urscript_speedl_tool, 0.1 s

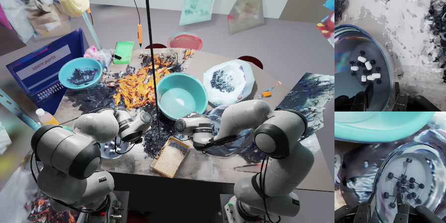R 213 1155 603, 45 83 34, 83 -52 18, 40. L -259 1158 532, -42 91 4, 90 42 -10, 40. Camera 1264, -1 83 55, 100 1 0

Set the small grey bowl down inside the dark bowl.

speedl(in_tool([-0.003, 0.002, 0.047, 0.00, 0.00, 0.00]), a=5) # right
rq_move(140) # right
speedl(in_tool([-0.002, 0.002, 0.043, 0.00, 0.00, 0.00]), a=5) # left
rq_move(141) # left
